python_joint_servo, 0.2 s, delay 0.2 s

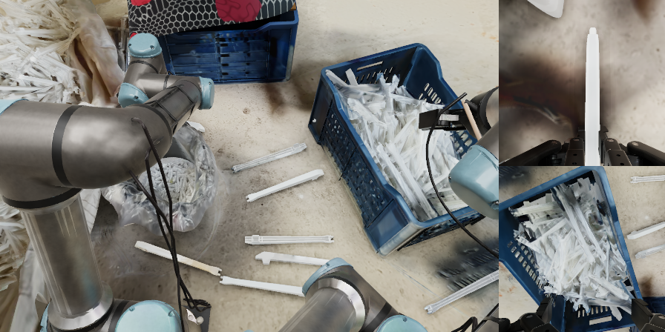R joints 46 -127 111 -96 -71 -41, 371 -298 412, 47 -2 -88, -1 100 -2, 88. L joints 88 -60 98 -128 -90 97, 623 347 20, -1 0 -100, 99 -17 -1, 17. Camera -31 46 963, 47 3 -88, 6 -100 0
right.servo_j([0.798, -2.222, 1.943, -1.672, -1.245, -0.722])
right.gripper.move(0.088)
left.servo_j([1.527, -1.045, 1.714, -2.231, -1.567, 1.700])
left.gripper.move(0.017)

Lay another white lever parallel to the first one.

left.servo_j([1.350, -1.117, 1.720, -2.174, -1.573, 1.642])
left.gripper.move(0.000)
